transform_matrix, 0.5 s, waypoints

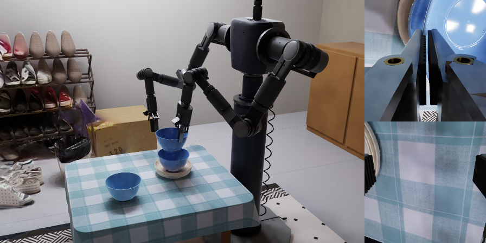R 437 -290 143, 1 37 -93, 0 -93 -37, 73. L 406 39 221, 4 -25 -97, 18 -95 25, 2. Camera 997 1671 944, -33 -88 -34, -94 35 0
right matrix: 1.000 0.000 0.005 0.437 -0.002 -0.928 0.373 -0.290 0.005 -0.373 -0.928 0.143; gripper: 0.073
left matrix: 0.983 0.176 0.045 0.406 0.182 -0.952 -0.247 0.039 -0.001 0.251 -0.968 0.221; gripper: 0.002

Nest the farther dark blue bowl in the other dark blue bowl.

right matrix: 1.000 0.000 0.006 0.437 -0.002 -0.928 0.373 -0.290 0.005 -0.373 -0.928 0.142; gripper: 0.075
left matrix: 0.984 0.174 0.037 0.398 0.178 -0.954 -0.243 0.029 -0.007 0.246 -0.969 0.195; gripper: 0.000
